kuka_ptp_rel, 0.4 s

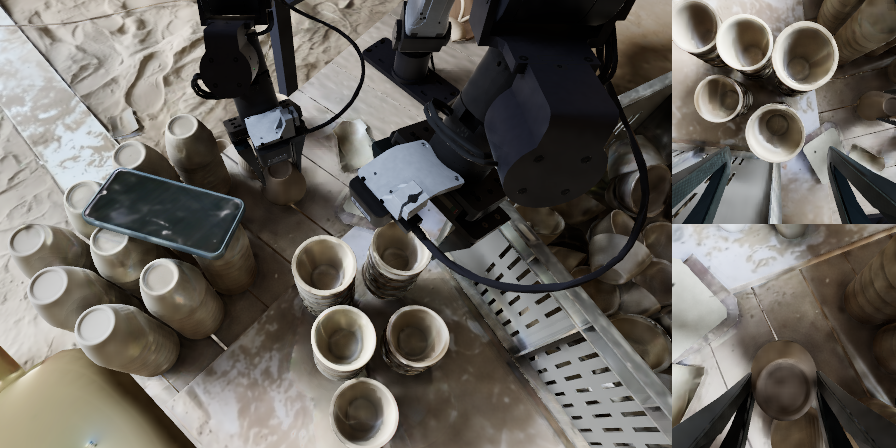R joints 50 134 112 -37 -13 -20, 339 253 50, 15 52 -84, 96 -28 0, 54. L joints 47 113 117 -81 17 49, 320 478 189, 35 -5 -94, -8 -100 3, 83. Camera 513 572 574, -30 -33 -89, -75 67 0

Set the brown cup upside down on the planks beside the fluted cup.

R: PTP_REL {A1 -0.03, A2 0.03, A3 0.10, A4 -0.11, A5 -0.03, A6 -0.06}
R: GRIP(49.8)
L: PTP_REL {A1 0.00, A2 -0.11, A3 -0.36, A4 0.27, A5 -0.04, A6 0.00}
L: GRIP(84.2)
